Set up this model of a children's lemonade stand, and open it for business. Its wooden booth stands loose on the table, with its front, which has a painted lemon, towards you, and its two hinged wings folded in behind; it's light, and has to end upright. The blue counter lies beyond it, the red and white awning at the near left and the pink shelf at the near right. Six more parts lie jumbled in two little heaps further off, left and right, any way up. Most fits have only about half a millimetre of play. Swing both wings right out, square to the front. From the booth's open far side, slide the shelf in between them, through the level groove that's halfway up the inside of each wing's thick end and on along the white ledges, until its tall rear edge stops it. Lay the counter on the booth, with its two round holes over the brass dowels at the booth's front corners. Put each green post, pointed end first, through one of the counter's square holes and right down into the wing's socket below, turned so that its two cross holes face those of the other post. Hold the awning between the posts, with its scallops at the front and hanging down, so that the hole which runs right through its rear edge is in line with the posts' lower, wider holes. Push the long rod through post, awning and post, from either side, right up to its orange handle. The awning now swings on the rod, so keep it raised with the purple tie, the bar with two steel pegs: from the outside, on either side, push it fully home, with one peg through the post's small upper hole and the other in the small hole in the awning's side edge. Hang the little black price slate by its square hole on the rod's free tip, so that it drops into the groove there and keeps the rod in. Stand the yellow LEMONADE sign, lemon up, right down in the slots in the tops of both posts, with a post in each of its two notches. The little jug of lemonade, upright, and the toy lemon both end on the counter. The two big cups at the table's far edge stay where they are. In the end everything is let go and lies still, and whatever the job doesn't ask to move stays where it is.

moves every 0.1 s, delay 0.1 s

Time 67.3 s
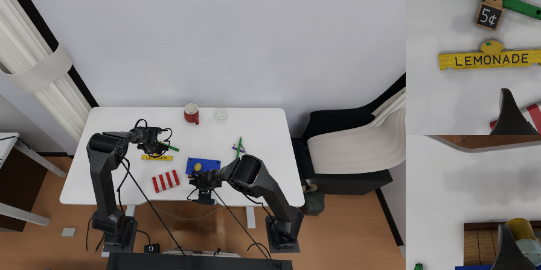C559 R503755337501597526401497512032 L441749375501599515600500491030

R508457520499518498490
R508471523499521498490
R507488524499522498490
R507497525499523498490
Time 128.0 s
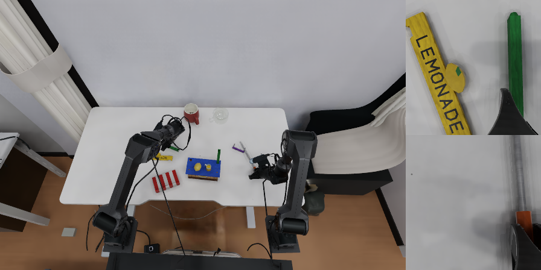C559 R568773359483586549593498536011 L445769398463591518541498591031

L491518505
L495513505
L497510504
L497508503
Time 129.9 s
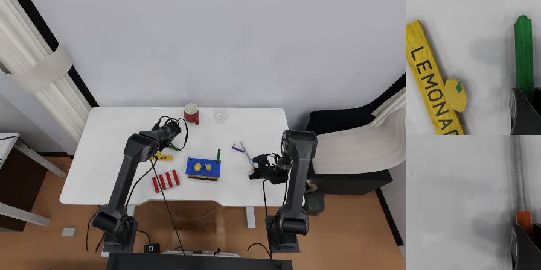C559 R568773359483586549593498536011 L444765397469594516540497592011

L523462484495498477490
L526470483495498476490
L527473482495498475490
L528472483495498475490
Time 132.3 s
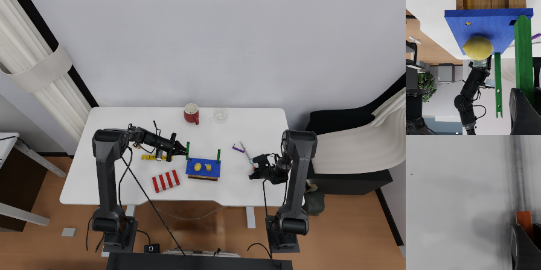C559 R568773359483586549593498536011 L481737367587549490511501599011

L509493496501500491490
L509493496501501492490
L508493496501501493490
L507493496501501495490
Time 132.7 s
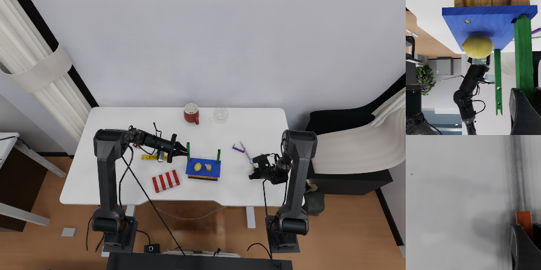C559 R568773359483586549593498536011 L482737367589545490511500599011

L506493497501501496490
L506493497501501496490
L506493497500501496490
L505493497500501497490
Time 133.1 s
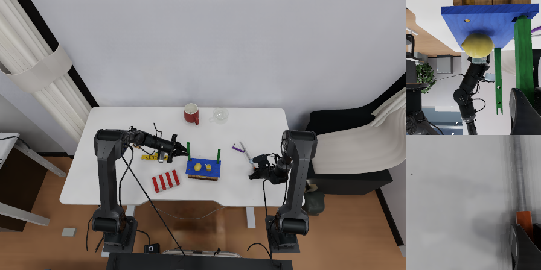C559 R568773359483586549593498536011 L482737367589544490511500599011

L504493497
L503494498
L502494500
L501495501
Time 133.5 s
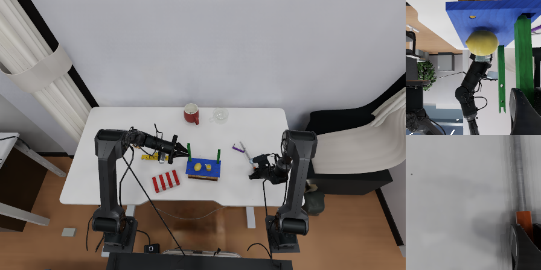C559 R568773359483586549593498536011 L483736366590542489512501599011

L500496502
L500497502
L500497502
L500497502
L500498502
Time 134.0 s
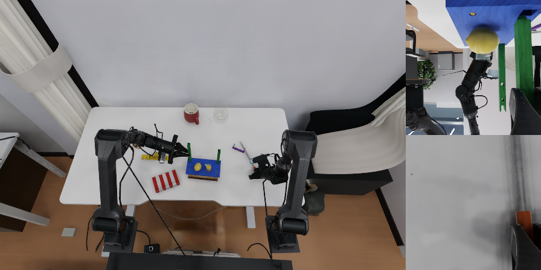C559 R568773359483586549593498536011 L483736366590542489512500599011

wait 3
L499500502
L498500502
L498501502
L498501501
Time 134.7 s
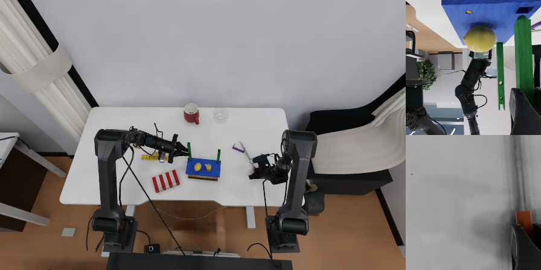C559 R568773359483586549593498536011 L483735366590542490512499599011

L498501500
L498502500
L498502500
L498502500
L498502500
L499502499
L499502499
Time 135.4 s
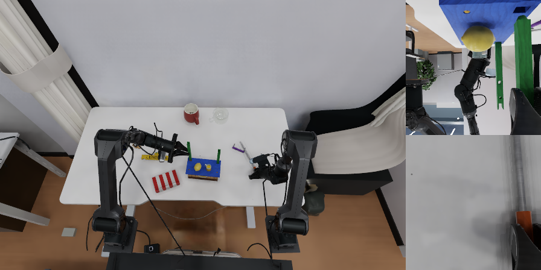C559 R568773359483586549593498536011 L483735367590542490512499599011

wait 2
L500502499
L499503499
L500503499
L500503499
L500504500
L500505501501499500490
L500505502
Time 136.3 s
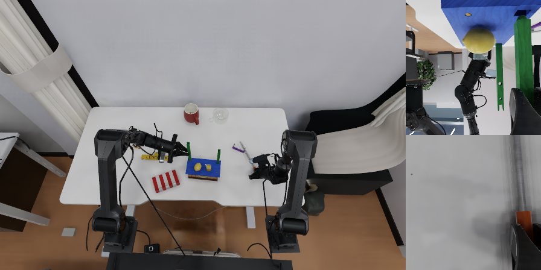C559 R568773359483586549593498536011 L483736366590542489512499599011

L499505502
L499506503
L500506503
L500506503
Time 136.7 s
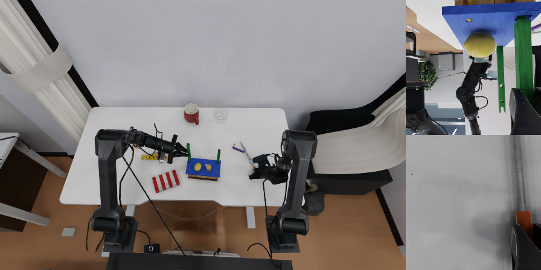C559 R568773359483586549593498536011 L483737366590542489512499599011

L500505503
L501506503
L501507503
L502508502
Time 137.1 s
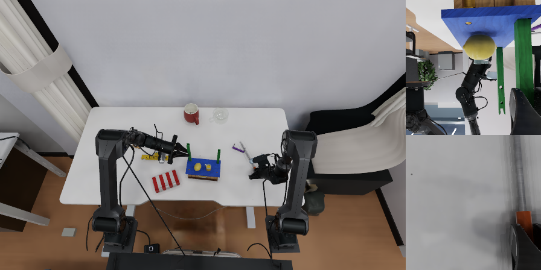C559 R568773359483586549593498536011 L483738366591541490512499599011

L502508502
L502507502
L502506502
L501505502
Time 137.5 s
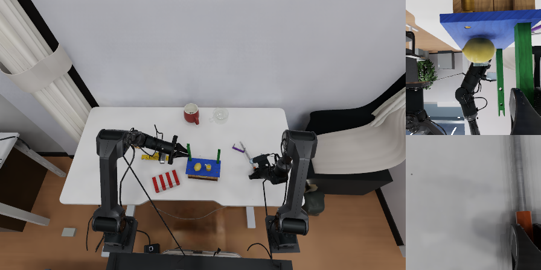C559 R568773359483586549593498536011 L483739367591541490512499599011

L501504502
L501504502
L501503501
L501502501
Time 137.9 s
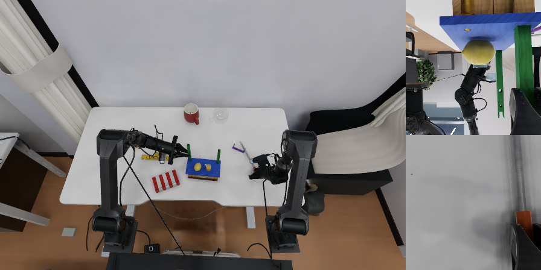C559 R568773359483586549593498536011 L483740367590541490511499599011

hold
hold
hold
L500504501500500501509
L499508501
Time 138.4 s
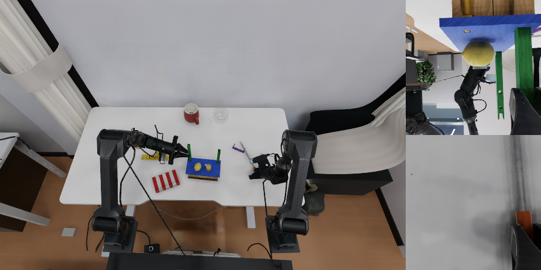C559 R568773359483586549593498536011 L483740367590542490511499599012

L499510501
L499510502
L499507502
L499506501
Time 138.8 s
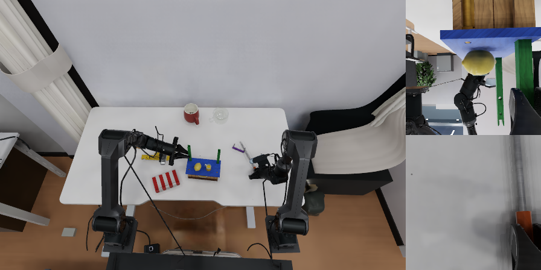C559 R568773359483586549593498536011 L483743367590542490511499599012

L499507502
L498506501
L498506501
L498505502
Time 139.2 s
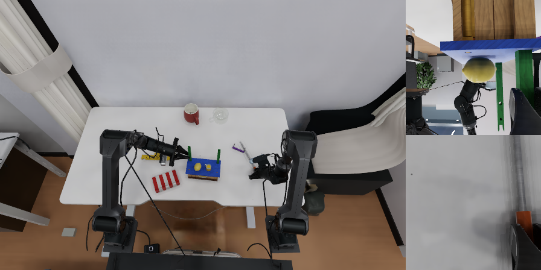C559 R568773359483586549593498536011 L483745367590542490511499599012

L499504502
L499502502
L498501501
L498501501
L498501502
L499501501
L498501501
L498501501
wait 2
L500501500500500500519
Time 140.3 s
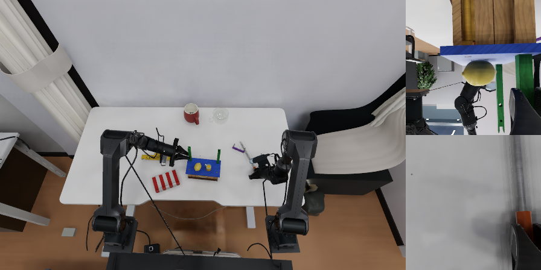C559 R568773359483586549593498536011 L483746367590542490512499599016

L500501500500500500519
L487493499499500500510
L475483499
L469482497503505504500
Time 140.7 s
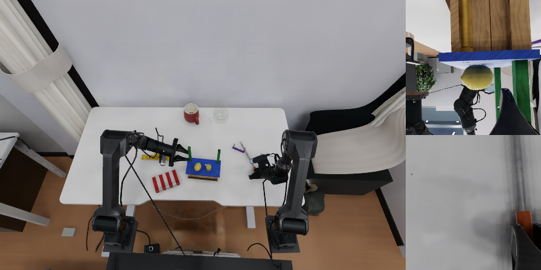C559 R568773359483586549593498536011 L480747368589544491511498599029

L469482494508509508500
L480488490511513511500
L489494488513514513500
L494498488513514514500
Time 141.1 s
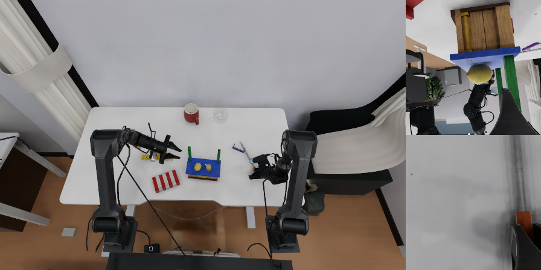C559 R568773359483586549593498536011 L471743368583554488521489597029

L496500487514515514500
L497500487514516514495
L497501488514516514495
L497501489514516514500
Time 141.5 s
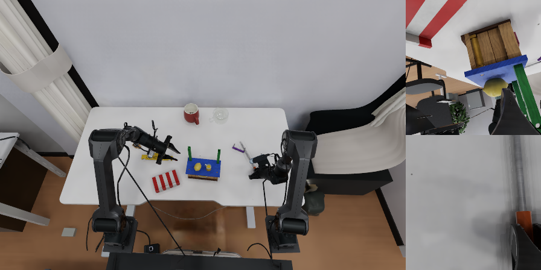C559 R568773359483586549593498536011 L468745365570570485541477588025

L497501489515517513500
L496500489515517513500
L496500490515518513500
L496500490514518513500
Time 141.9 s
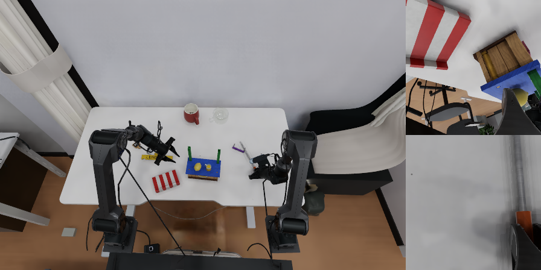C559 R568773359483586549593498536011 L467746363557581486560471575025

L496501491514518512500
L495501490514518512500
L495501491514518511500
L495500491514519511500
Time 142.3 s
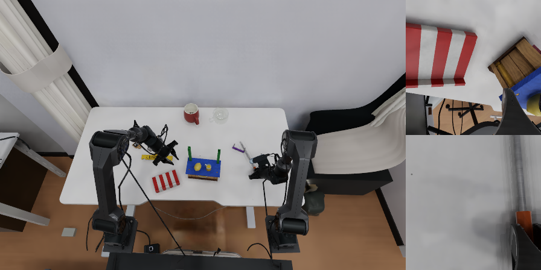C559 R568773359483586549593498536011 L465748361546588488574469559025

L496500492514519511500
L496500492514520511500
L496500492514520511500
L495500492514520510500
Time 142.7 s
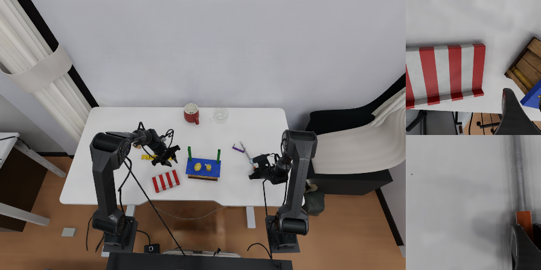C559 R568773359483586549593498536011 L463749358532595494590472534025

L495500493514520509500
L495500493513521509500
L496500493513521509500
L496500493513522508500
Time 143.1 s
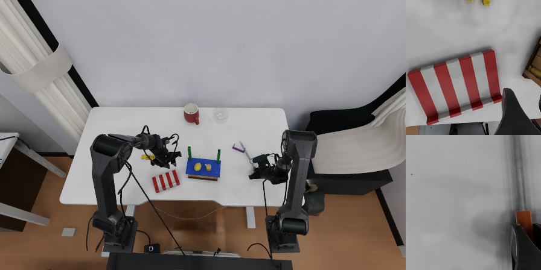C559 R568773359483586549593498536011 L461751356522597500597478510025

L496499493513522508500
L496499494513523507500
L497499494513523507500
L497499495511520506500
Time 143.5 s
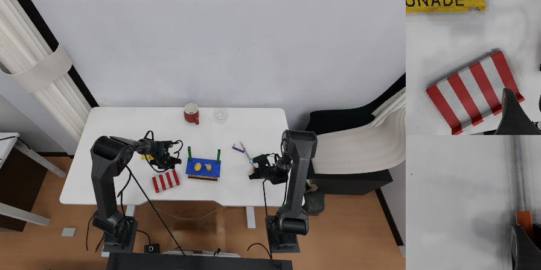C559 R568773359483586549593498536011 L459752354517598507598484487025

L498498496509517504500
L499497497508516503500
L500497496508515503500
L500497496508515503500
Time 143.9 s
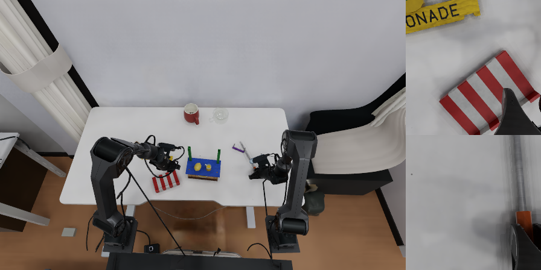C559 R568773359483586549593498536011 L458753353514598513594491467025

L499498496508515503500
L499498496508514502500
L500497496508514502500
L501497496507514501500
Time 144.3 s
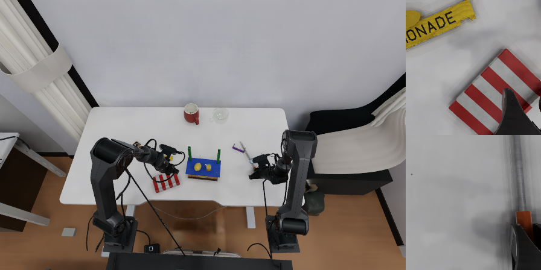C559 R568773359483586549593498536011 L457753352513598517589496454025

L500497497507514501500
L500497496506513501500
L499497496506513501500
L498499494507516501500
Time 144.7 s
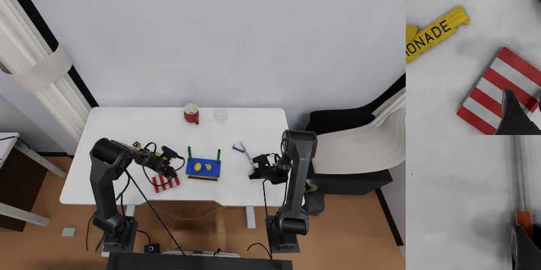C559 R568773359483586549593498536011 L456754351514597520581500442025

L497501492508520501500
L496502491508522500500
L496502490508522499500
L496503488506520497500
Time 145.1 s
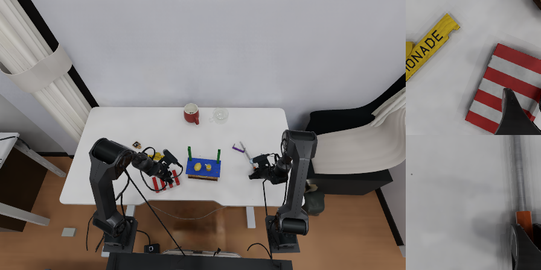C559 R568773359483586549593498536011 L455755348519595523565506424025

L495504487505518497500
L495506485505520494500
L494507482505522493500
L495507480504521488500
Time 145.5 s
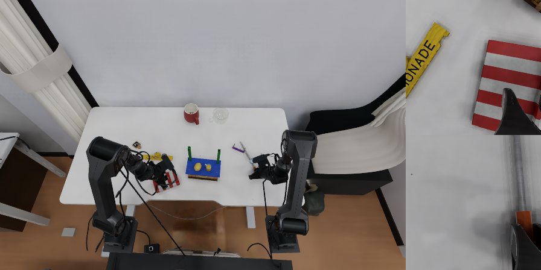C559 R568773359483586549593498536011 L452757345529593524549507413025

L496507480503519485500
L499504483502513487500
L501502484501509487500
L501502485500505487500
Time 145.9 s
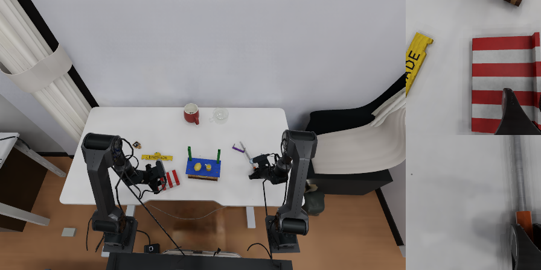C559 R568773359483586549593498536011 L450759341546586521536504407025

L500502486500504486500
L501501486500503488500
L501500487500502487500
L501500487499500485500
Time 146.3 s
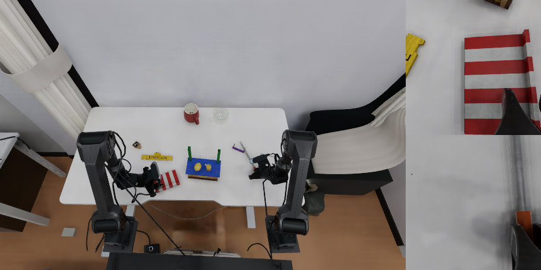C559 R568773359483586549593498536011 L449761339556580521535500406025

L501500488499499484500
L502499491500499487500
L504497495501500492500
L505497497501501496500
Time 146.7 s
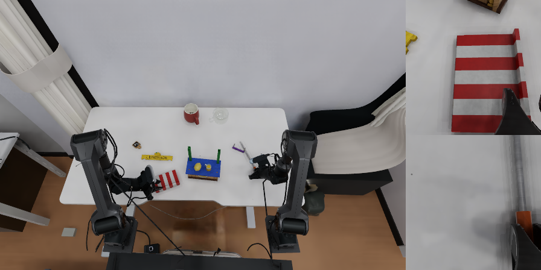C559 R568773359483586549593498536011 L448762337566572521537494407025

L504497498
L504497498
L503497498
L503498498
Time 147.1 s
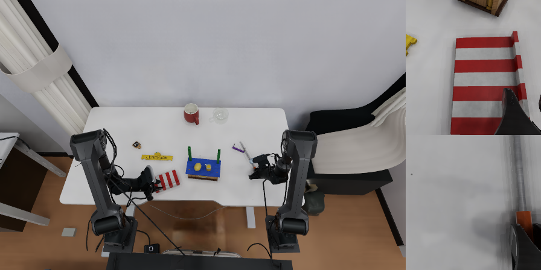C559 R568773359483586549593498536011 L448761337567571521536494407025

L502498498
L501499498
L501499498
hold
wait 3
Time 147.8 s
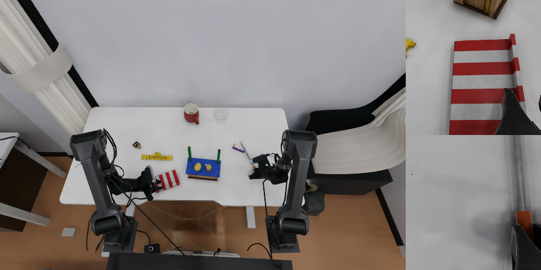C559 R568773359483586549593498536011 L449761336567571521535494407025

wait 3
L510510502
L520521505
L520522507
L512517510
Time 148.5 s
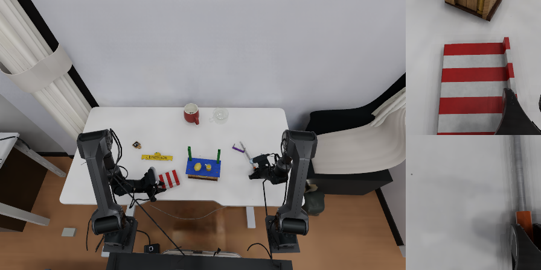C559 R568773359483586549593498536011 L454765335568571519535492407025

L506510508
L504507506
L502505505
L500504505
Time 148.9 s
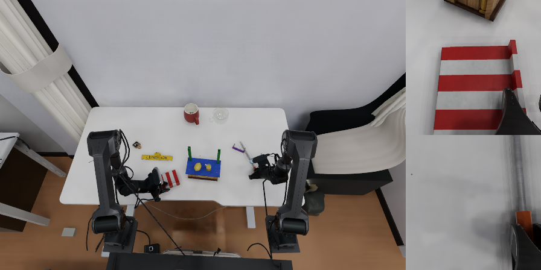C559 R568773359483586549593498536011 L456767336568571520536492407025

L499503505
L499503505
L499503504501500501475
L499503504501500501475
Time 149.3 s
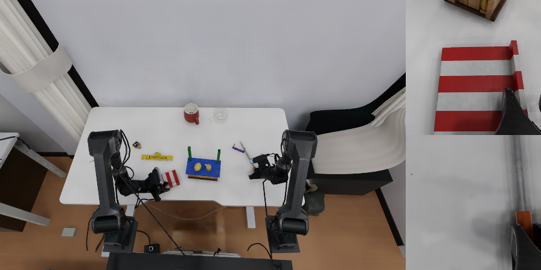C559 R568773359483586549593498536011 L456767337568571520536493407011

L499502503500500501489
L499502502
L499502502
L499502502
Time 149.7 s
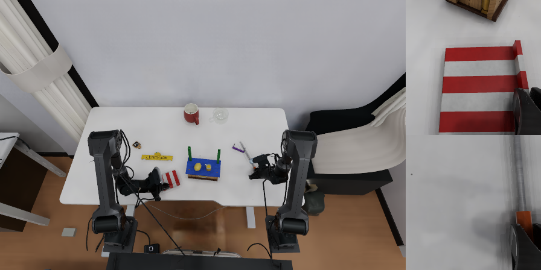C559 R568773359483586549593498536011 L456767337568571520536493407005

L499502501
L499502501
R500486499 L499488500
R499471498 L499474498499501501496
R501462496502494497490 L504459492500502501496
R502462493504489494490 L511450483500504500496
R501472492506486493490 L517454475502506500496
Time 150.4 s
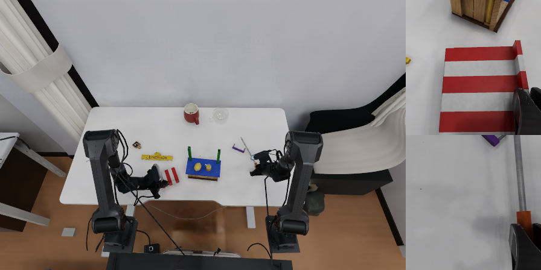C559 R568760361483583553590492542011 L458755336567571521534495406005

R502480494508485492490 L519460473503507500496
R502487495508486493490 L517468475503506501496
R501487498509486493490 L520471479504506501496
R501486499509485493490 L524472483505507501496
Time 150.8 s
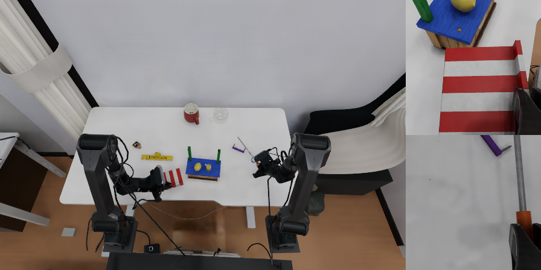C559 R569756359482581556583483553011 L464745330569570518526500403005

R501487498509486494490 L524474485505507501496
R501488498509486494490 L528480493506508501496
R501488498509486493490 L532485501507509502496
R500488498509487493490 L531488505507508502496
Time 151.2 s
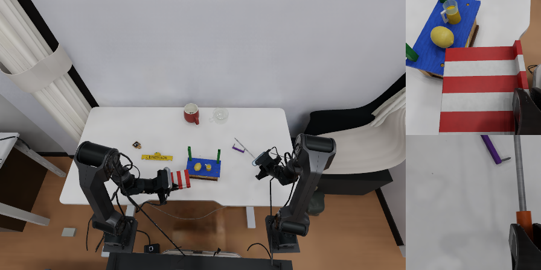C559 R570752359479577560573472563011 L474739326570570515514507401005

R500488498509487493490 L533491514508509501496
R500487497509486493490 L535495518509510501496
R501488498508487494490 L533497518509510501496
R500488497509486494490 L533501517508510502496
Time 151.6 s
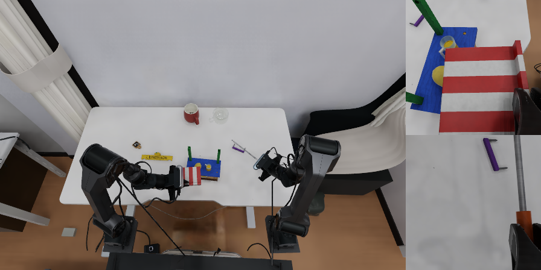C559 R570749359476574563560460569011 L486736331571569513502517401005

R500488497509486494490 L533502518508510502496
R499488497509486494490 L532502518507510502496
R500486497510485493490 L523501522506508502496
R500485497510483492490 L515501525504505502496
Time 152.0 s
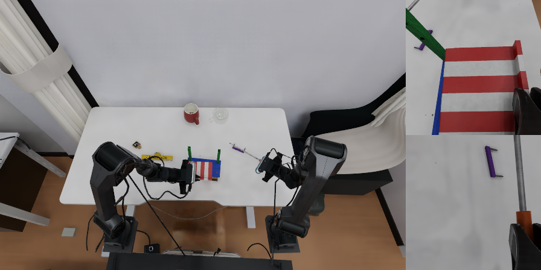C559 R571745359472570566546450573011 L497737337572569512491526404005

R499488497508487494490 L507501520502502501496
R499487497509486494490 L501501512
R500485498511484493490 L497500505
R500483498512482491490 L497500503
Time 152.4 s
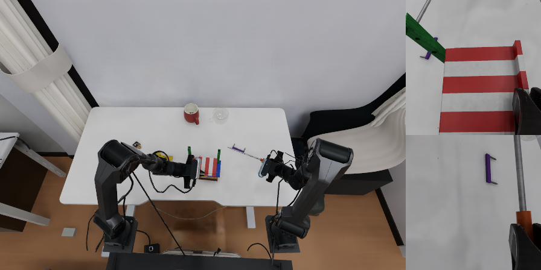C559 R572741358467566568530439574011 L499738341572569511488527405005

R498483497513481491490 L497499503
R498488498509486494490 L497499503
R494491500506491497490 L497499503
R492494501504495498490 L498499502
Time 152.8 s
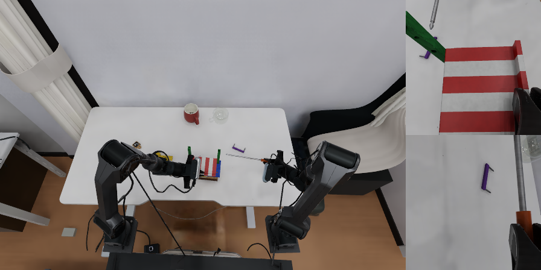C559 R571737357460562567512431571011 L499738342572569511489527404005

R491495501503496499490 L499499502
R490496501503497499490 L499498501
R490496501503498500490
R490496500503498500490
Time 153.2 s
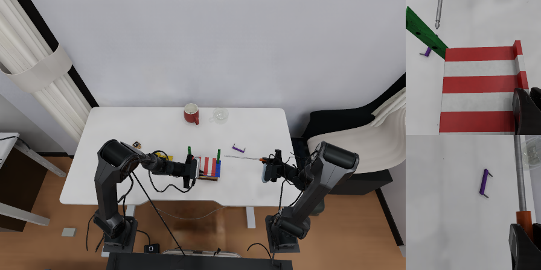C559 R569736358459561568508429570011 L498738342571569511489527404005

R492496500
R495497499
R497498499
R498498499
